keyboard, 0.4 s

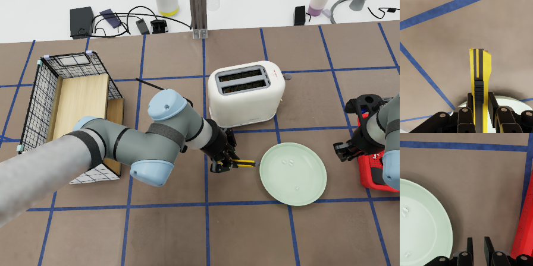R 369 705 250, 0 100 0, 100 0 8, 17. L 58 714 244, 48 87 -15, 30 0 95, 20. Camera 799, -5 90 43, 100 6 0

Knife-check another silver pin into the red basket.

R> a69 f29 s50 q6 L> x20
